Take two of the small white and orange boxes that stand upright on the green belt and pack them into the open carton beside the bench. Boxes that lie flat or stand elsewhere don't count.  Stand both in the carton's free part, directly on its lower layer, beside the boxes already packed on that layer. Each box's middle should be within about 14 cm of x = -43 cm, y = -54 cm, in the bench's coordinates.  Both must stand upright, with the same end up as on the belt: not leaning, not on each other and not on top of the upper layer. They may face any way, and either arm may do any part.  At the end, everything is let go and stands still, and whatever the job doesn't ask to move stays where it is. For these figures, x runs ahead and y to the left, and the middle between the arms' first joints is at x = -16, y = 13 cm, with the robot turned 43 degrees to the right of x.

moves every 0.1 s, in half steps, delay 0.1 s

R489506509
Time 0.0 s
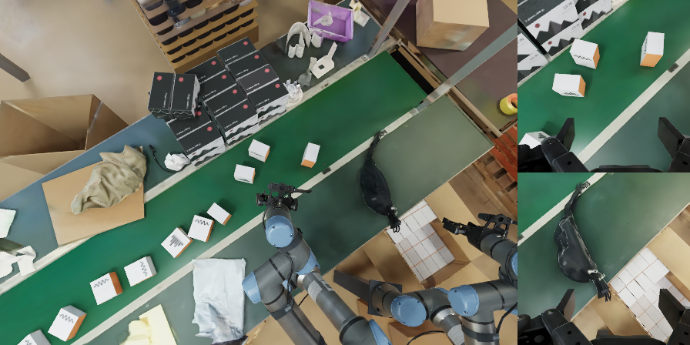C577 R688755264506589545599501484087 L517751288504588548599503488088

R477512520
R451526539496500501500
R437536551494502500500
R412550568491502501500
R402554579491504501500
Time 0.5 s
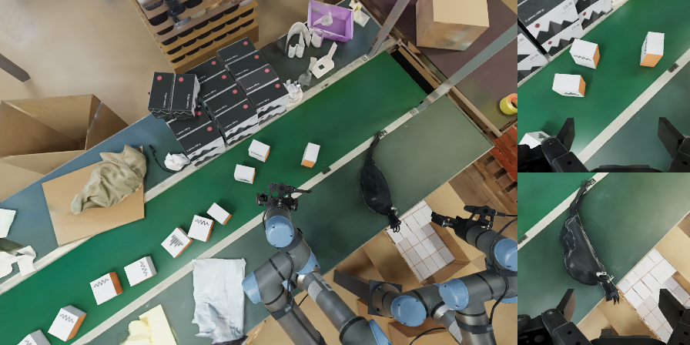C577 R679760271506590543599501483087 L517751288504588548599503488088

R392560584487504502500
R394556585487504502500
R395556583486502504500
R394558585486504504500
R392558584484504503500
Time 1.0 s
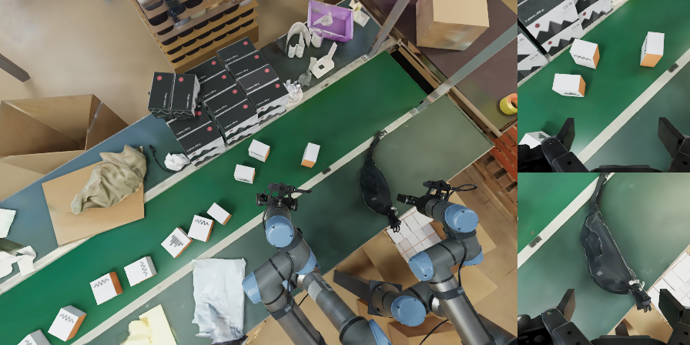C577 R655773290506594533598501480087 L517751288504588548599503488088

R390558584484504503500
R393556583484504503500
R393558583484504503500
R393558583482504503500
R393560583482504503500
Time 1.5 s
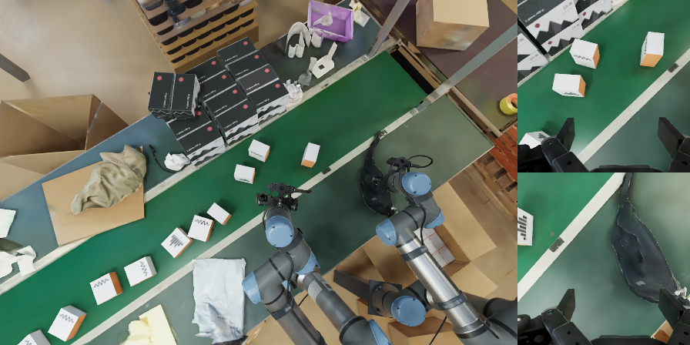C577 R630786310504598521597501477087 L517751288504588548599503488088

R393558583484504503500
R393560583484504503500
R393560583486504504500
R393560583486504504500
R393560583488504504500
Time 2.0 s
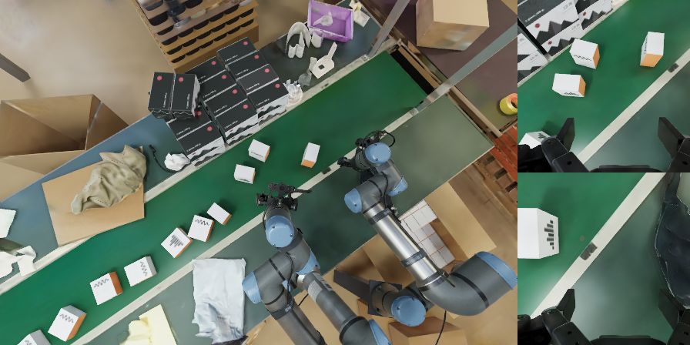C577 R606800329502600508596500473087 L517751288504588548599503488088

R393562583487502502500
R393566581489502501500
R396568579491502501500
R410564569
R421560560
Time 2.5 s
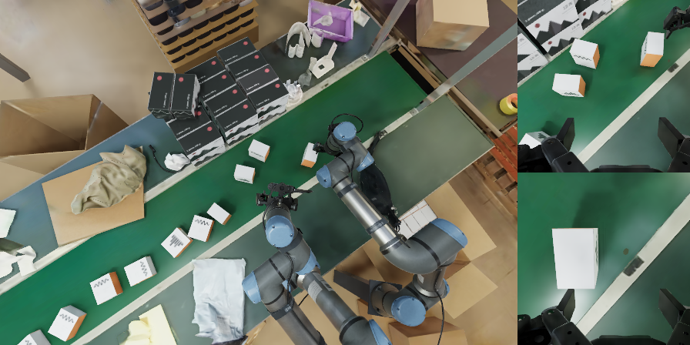C577 R581814348500600500596500471087 L517751288504588548599503488088

R444548541
R461538529
R484520511
R492508504
hold
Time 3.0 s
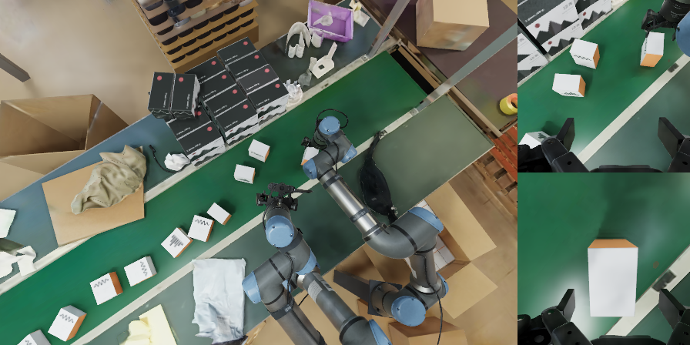C577 R572822356500600500596500471087 L517751288504588548599503488088

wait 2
R496518499
R496536499
R498560499
R498572499
R498564499
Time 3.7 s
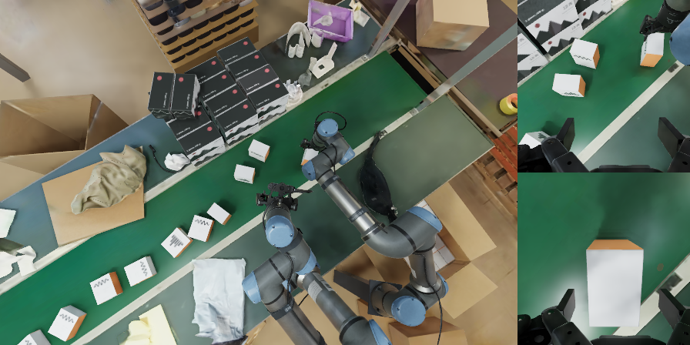C577 R571829356500600500596500471087 L517751288504588548599503488088

R498550499
R501528498500500500460
R501516498500500500460
R500506500500500500460
R497502501502500501460
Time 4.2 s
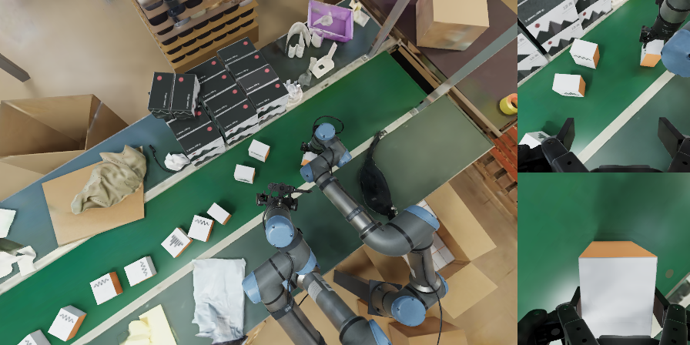C577 R571837356500600500596500471066 L517751288504588548599503488088

R498502499500500500460
R500502500500500500460
R500502500500500500460
hold
hold
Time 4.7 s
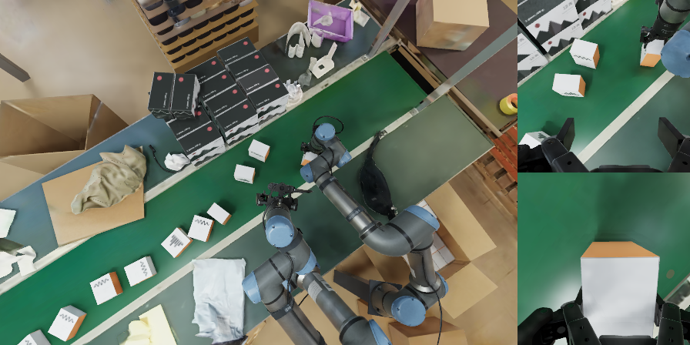C577 R571837356500600500596500471063 L517751288504588548599503488088

R503486497
R508472496
R516438490
R522412490
R543382478
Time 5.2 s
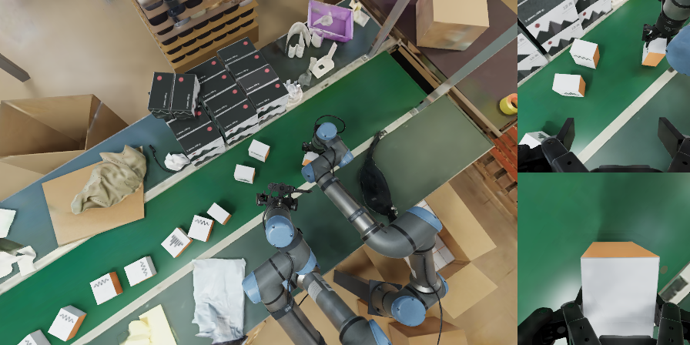C577 R572831355500600500596500471063 L517751288504588548599503488088

R563370470
R592384452
R609406443500498500490
R626440430500494500490
R631458429500490500490
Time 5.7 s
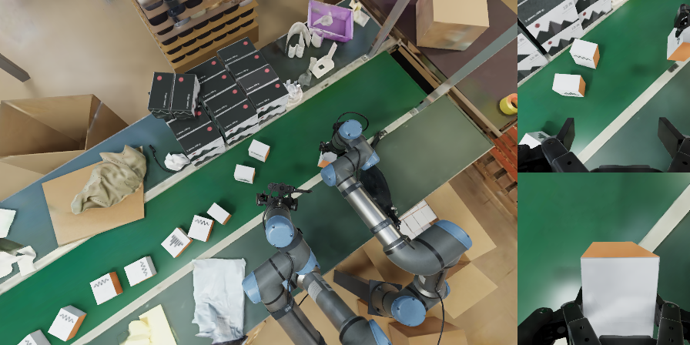C577 R591807345500600500596500472063 L517751288504588548599503488088

R636480427500488500490
R638488427502486501490
R638494426502486501490
R638494426502486501490
R638494427500484500490
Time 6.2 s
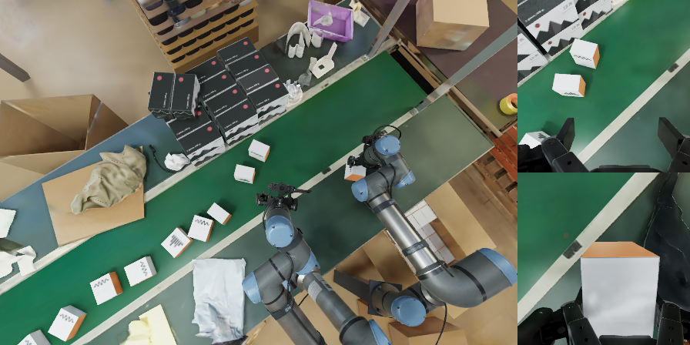C577 R622804328500600500598500482063 L517751288504588548599503488088

R638496427500482500490
R636496427500482500490
R636496425500482500490
R636496425502482501490
R638496426502480501490
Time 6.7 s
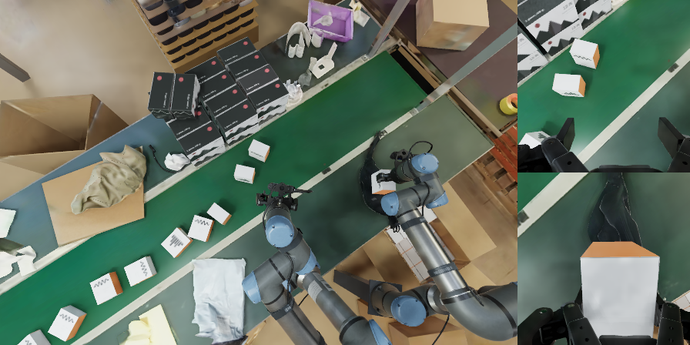C577 R653804310500600500600500496063 L517751288504588548599503488088

R638496426502480501490
R636496425500480500490
R636498425500480500490
R636498425500478500490
R636498425500478500490
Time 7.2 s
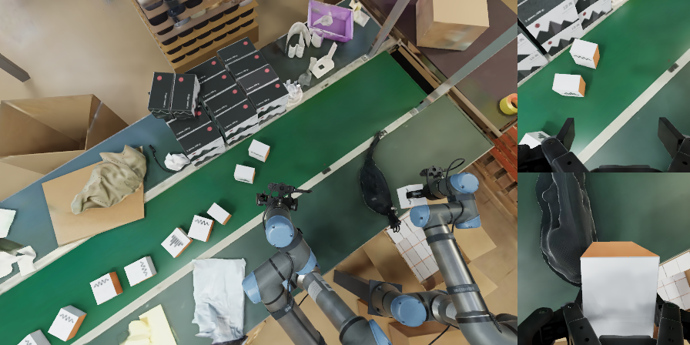C577 R685804293500600500599500512063 L517751288504588548599503488088

R637496423500480500490
R637500423500480500490
R637504423500480500490
R634522426500480500490
R631536429500482500490
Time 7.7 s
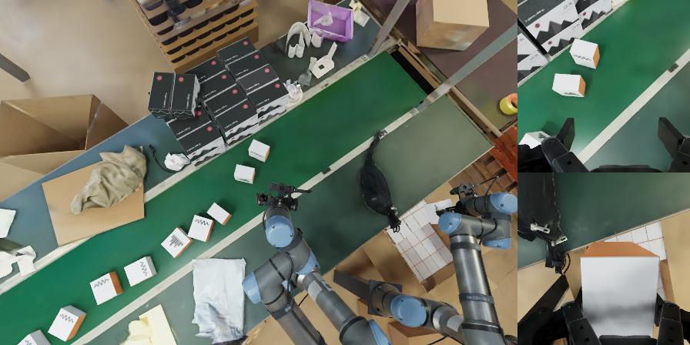C577 R717804276500600500596500529063 L517751288504588548599503488088

R621566433499482502490
R611584438499484502490
R593610447500484500490
R582622455500484500490
R568634461500486500490
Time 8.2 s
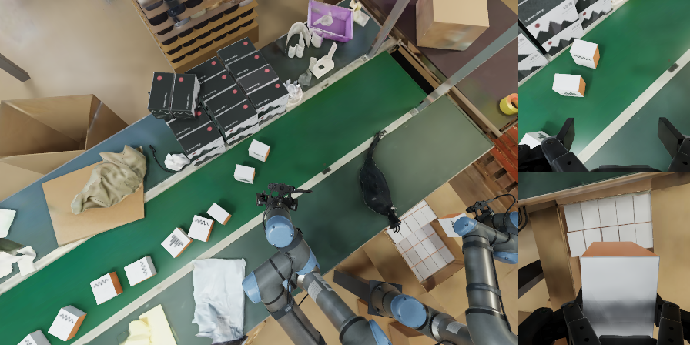C577 R743822262500600500591500542063 L517751288504588548599503488088

R562638466500488500490
R555642468500488500490
R557642468500488500490
R555642468500494500490
R555642468
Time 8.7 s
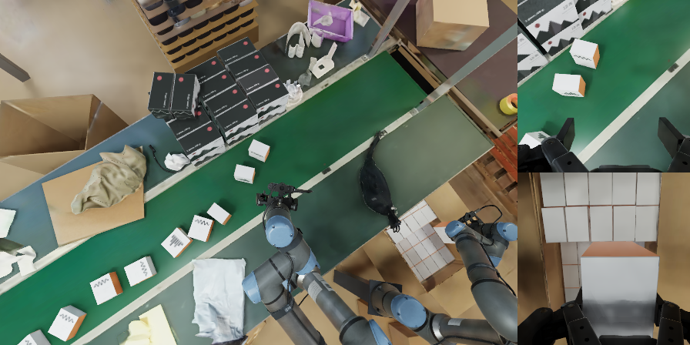C577 R757855254500600500586500551063 L517751288504588548599503488088

R550628470
R544612475
R533578483
R523556487
R513524494
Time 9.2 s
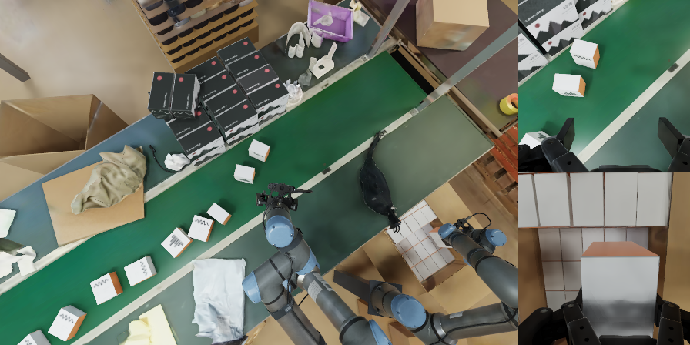C577 R766880248500600500586500551063 L517751288504588548599503488088

R507510498
hold
hold
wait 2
R499524504
R496548505
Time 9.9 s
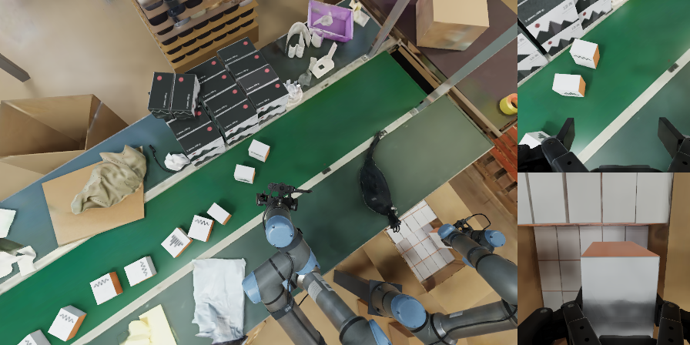C577 R767883248500600500586500551063 L517751288504588548599503488088

R495590509
R495614509
R498632506
R499630502
R500612500
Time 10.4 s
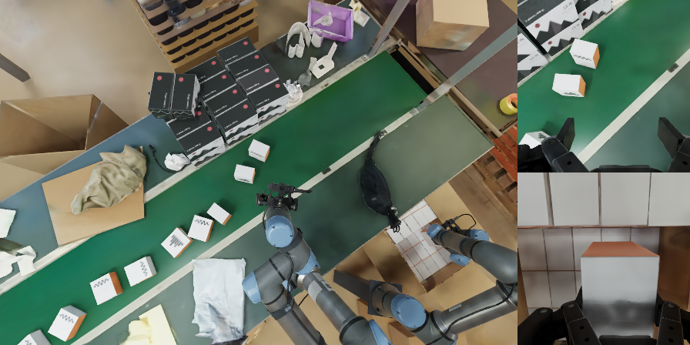C577 R767905249500600500586500551063 L517751288504588548599503488088

R498592499
R500562500
R500548500
R499526502
R500518500
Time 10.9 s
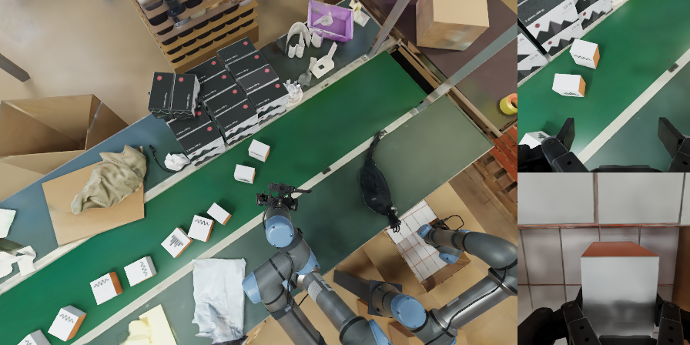C577 R767923249500600500586500551063 L517751288504588548599503488088

R500506500500500500514
R500506500500500500514
R498504499498500499514
R498502499500500500509
hold
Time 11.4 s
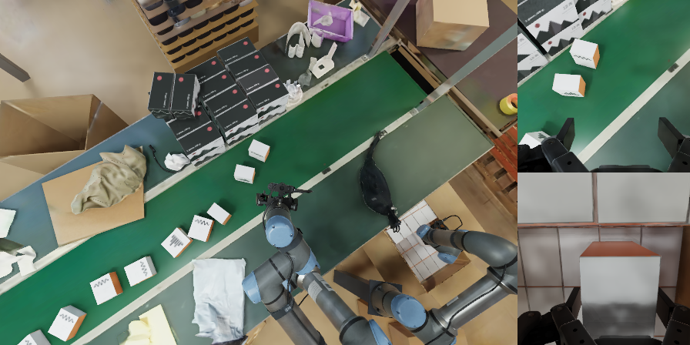C577 R767925249500600500586500551077 L517751288504588548599503488088

hold
hold
hold
R500482500 L500490500
R500462500 L500482500
R499420502 L500462500
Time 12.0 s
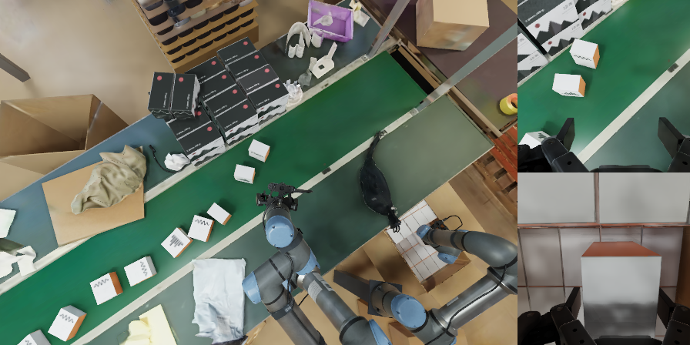C577 R766923249500600500586500551077 L517750288504588548599503488088

R497394503 L500452500
R486358510500500500510 L500442500
R474342515500500500510 L499444502
R457332522500500500509 L499456502
R448336525 L499468502
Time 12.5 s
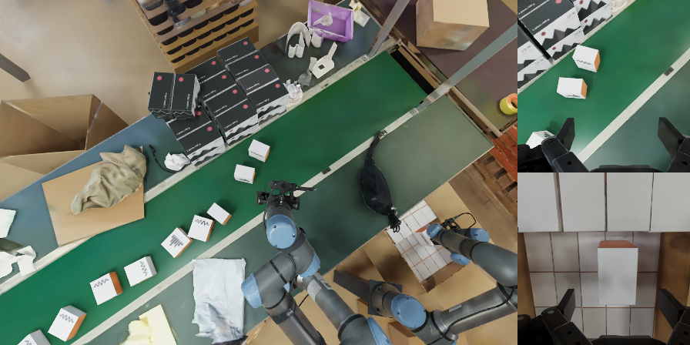C577 R763895251499600500586501551087 L517739288504587548599503488088

R436342529502498501500 L500486500
R431344532504496501500 L500494500
R425348534506494502500
R425346534506492502500
R419352536505492504500
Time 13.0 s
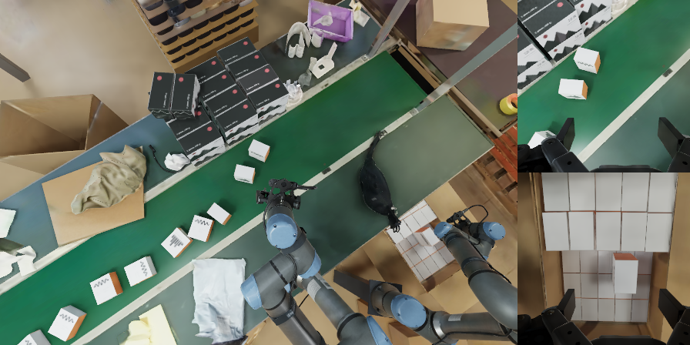C577 R748859257498600502585500553087 L517736288504587548599503488088

R412354538507490504500
R396372546509490505500
R384384552509488505500
R365412559509488505500
R355428564509488505500
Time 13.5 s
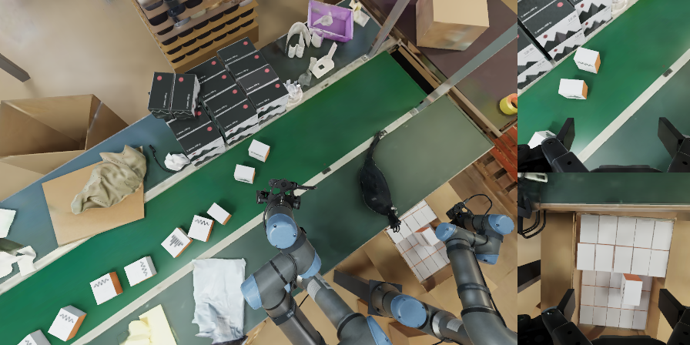C577 R725829267494600507580500560087 L517736288504587548599503488088

R346458565508488507500
R343474566508488509500
R341488566508486509500
R341490568510486508500
R341490568510486508500
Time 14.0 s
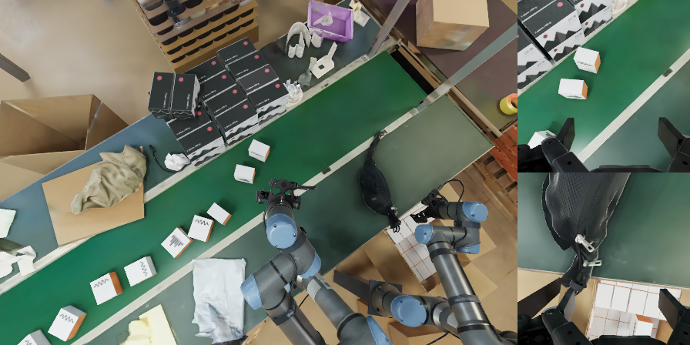C577 R689821282488598512574501568087 L517736288504588548599503488088

R341492568510486509500
R340492565508486509500
R341492568508486509500
R339490567508486509500
R340490569508486509500
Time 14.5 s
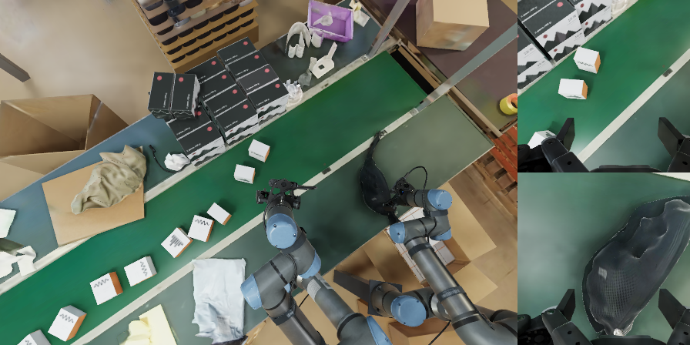C577 R652819298480596517566500575087 L517736288504588548599503488088

R339490567508486509500
R341492568507486511500
R341492566507486511500
R341492568507486511500
R339490567506488508500
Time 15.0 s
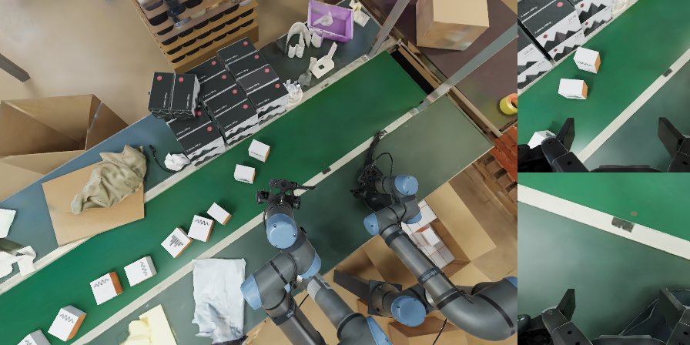C577 R616817314470593520557500582087 L517736288504588548599503488088

R339492567506488508500
R339492567506488508500
R341492566505488510500
R340492565503490509500
R339492567504490508500
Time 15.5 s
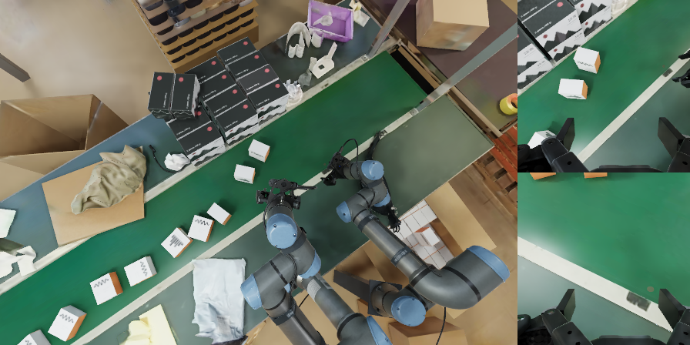C577 R579815329462590521549500587087 L517736288504588548599503488088

R340494565504490506500
R341492566504490506500
R341494566503494505500
R341496566501494504500
R340504565
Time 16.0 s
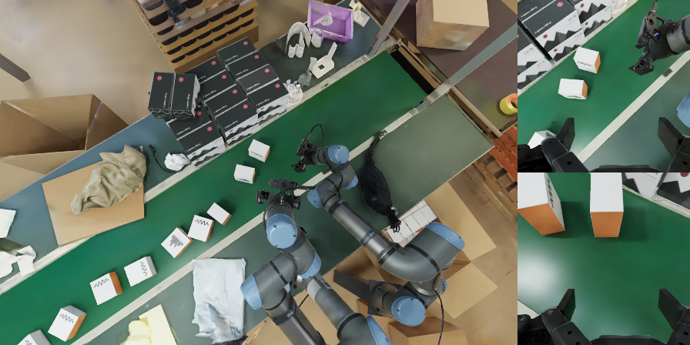C577 R542813345456587521543500591087 L517736288504588548599503488088

R344512564
R364526556
R383536548
R420540532
R444536522
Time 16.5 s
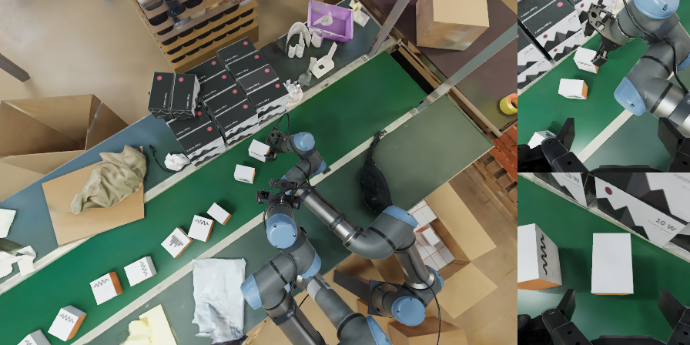C577 R510818358455587520541500591087 L517736288504588548599503488088

R476522509
R491508503
hold
hold
R492518504
R487538506500502500500
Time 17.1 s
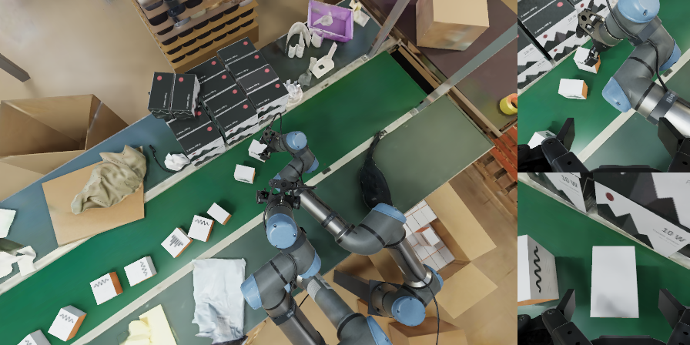C577 R505821360455587520541500591087 L517736288504588548599503488088

R480562510
R477572511501504503500
R477564511
R482550509
R490526505500500500460
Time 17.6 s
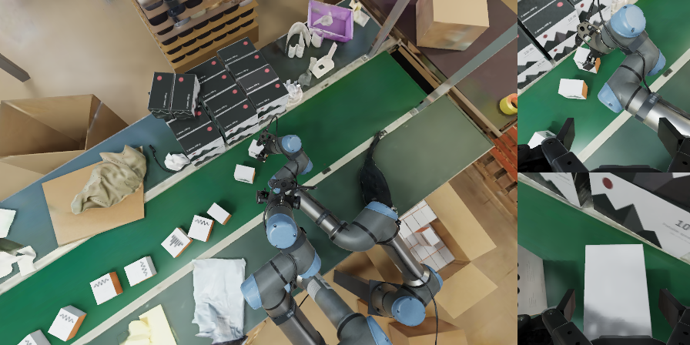C577 R501835362455586522543500590087 L517736288504588548599503488088

R495512503500500500460
R498502499500500500460
R498502499500500500460
R500502500500500500460
R500502500500500500460
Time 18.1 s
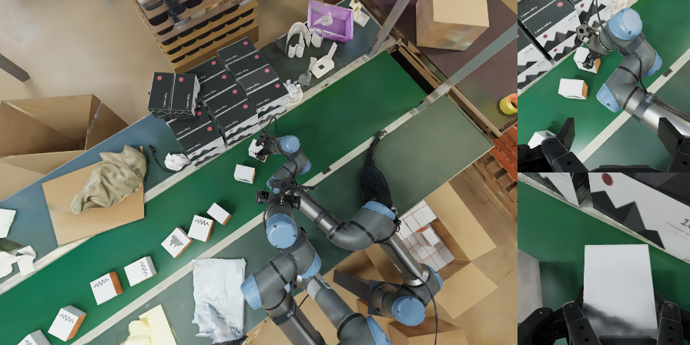C577 R500837363454586522543500590063 L517736288504588548599503488088

R503488497500500500460
R506472496
R516434490
R522402490
R550374476
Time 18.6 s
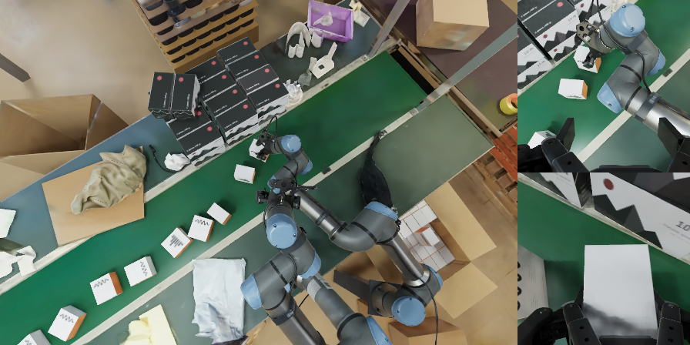C577 R502831362455587521543500590063 L517736288504588548599503488088

R573364465
R606378447
R623402440
R641442431500502500490
R644460427500504500490
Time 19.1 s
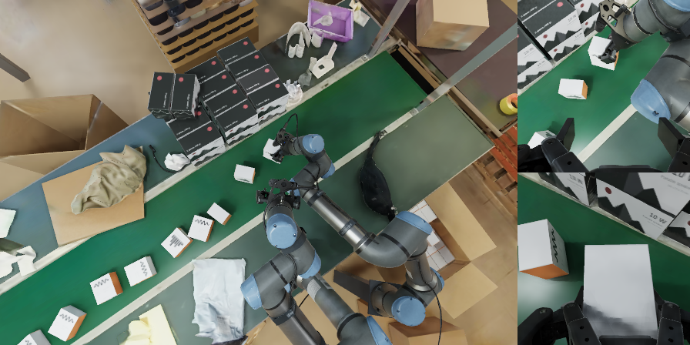C577 R523807351455587521543500590063 L517736288504588548599503488088

R647482424502506501490
R649486425501508503490
R649490425501510503490
R648490427500510500490
R649490425502510501490
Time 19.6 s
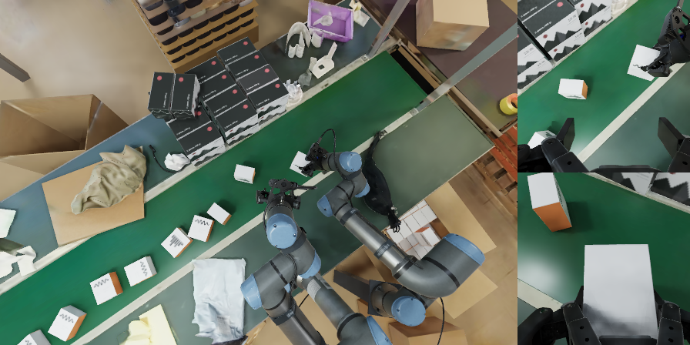C577 R557804333456587524549501587063 L517736288504588548599503488088

R651492426502510501490
R651492426501512503490
R649492425502512501490
R649494425502512501490
R649494425502512501490
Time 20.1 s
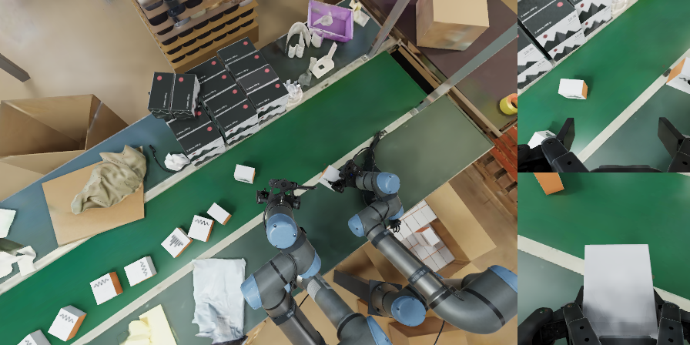C577 R592804316459587528556500583063 L517736288504588548599503488088

R648494427499512502490
R649494425500512500490
R650496423500512500490
R650496423502514501490
R649496425501514503490
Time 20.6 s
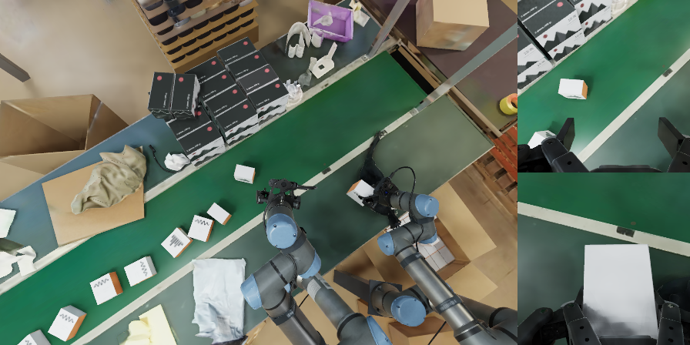C577 R626804298462587532564500577063 L517736288504588548599503488088

R649496425502514501490
R650496423500512500490
R648496422500514500490
R650496423500514500490
R648498422502514501490
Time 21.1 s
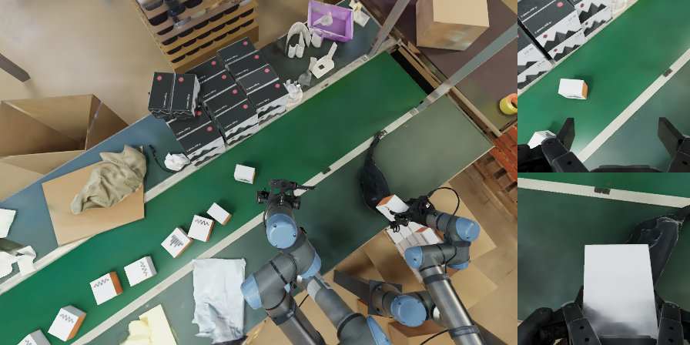C577 R661803280465587536572501569063 L517736288504588548599503488088

R650498423502512501490
R648498422502512501490
R647506424500512500490
R647514426500512500490
R641544431500510500490
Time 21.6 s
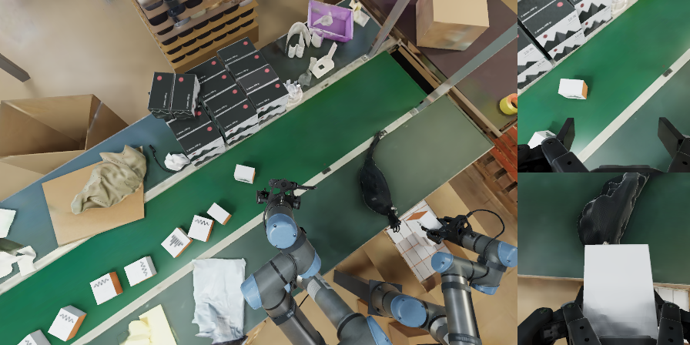C577 R695804263469587539579500561063 L517736288504588548599503488088

R634566433502510501490
R614600443502510501490
R599620450500510500490
R576642462500508500490
R564648466500508500490
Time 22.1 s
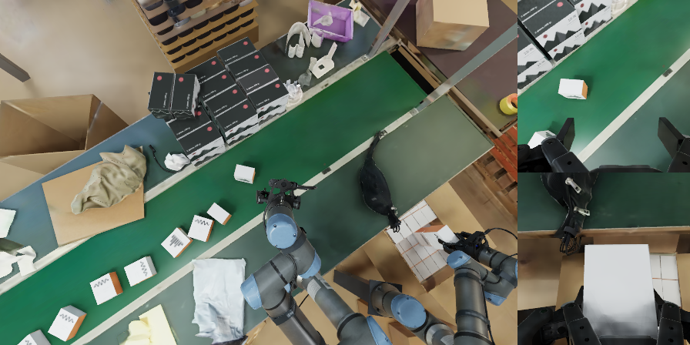C577 R723825249472587542584501555063 L517736288504588548599503488088

R556654470500508500490
R556654470500506500490
R556654472
R554654471
R548636476
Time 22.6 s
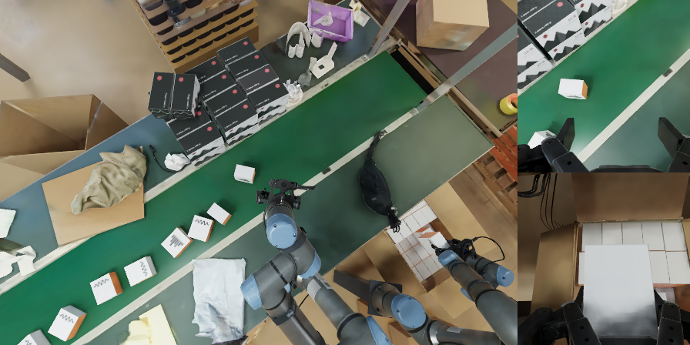C577 R736860242474587543586501551063 L517736288504588548599503488088

R543620478
R532584485
R525562489
R512526496
R504510499
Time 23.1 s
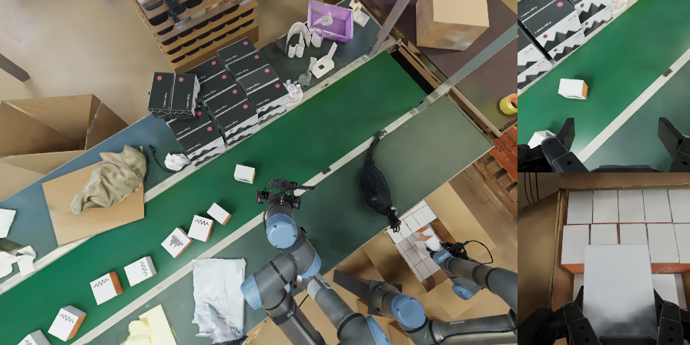C577 R744883238474587542586501551063 L517736288504588548599503488088

hold
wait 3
R501520503
R504544501
R502586501
R502610501
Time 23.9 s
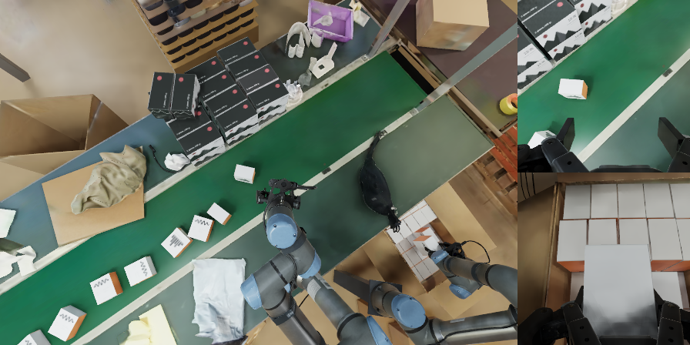C577 R745889238474587543586500551063 L517736288504588548599503488088

R500626500
R500626500
R498606499
R498588499
R500560500
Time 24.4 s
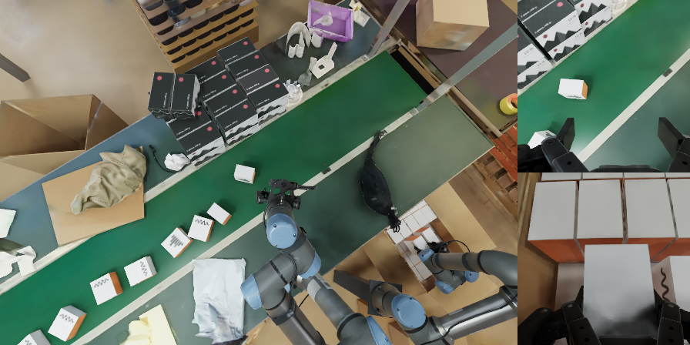C577 R745915238474587543586500551063 L517736288504588548599503488088

R500546500
R500526500
R501518498
R500510500500500500514
R500506500500500500514
